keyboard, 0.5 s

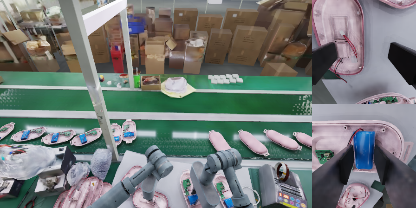R 185 748 238, 0 100 0, 22 0 -98, 34. L -10 758 279, 0 100 -1, 29 0 96, 88. Base. Camera 808, 0 64 76, 100 0 0

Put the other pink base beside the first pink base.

R> f16 w4 x5 L> d4 f14 w2 x23
